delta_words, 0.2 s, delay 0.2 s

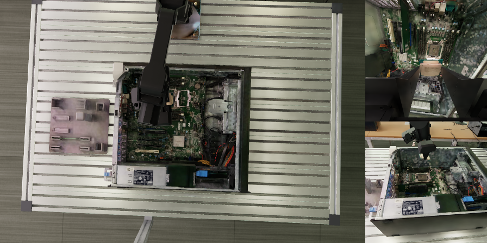R -59 1207 128, 10 99 -6, -6 7 100, 42. Camera 1399, 0 100 5, 100 0 0

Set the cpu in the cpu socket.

R left 2 down 18 tipaway 2 cw 1 tipright 2 close 6
